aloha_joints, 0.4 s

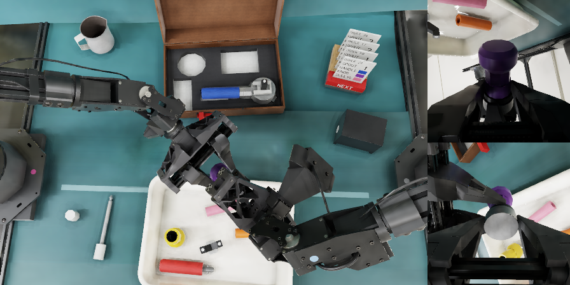R joints 22 11 12 -43 63 165, -42 -29 153, 53 36 -77, -39 -70 -60, 37. L joints 12 11 25 -74 39 -65, -23 -16 138, -48 -65 -60, 71 -68 17, 28. Camera -159 -11 792, 30 3 -95, 2 -100 -2
[0.218, 0.186, 0.436, -1.293, 0.674, -1.127, 0.41, 0.388, 0.195, 0.215, -0.754, 1.098, 2.875, 0.54]

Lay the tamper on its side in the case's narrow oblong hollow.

[0.217, 0.187, 0.436, -1.291, 0.672, -1.126, 0.00, 0.390, 0.187, 0.222, -0.762, 1.097, 2.881, 0.74]
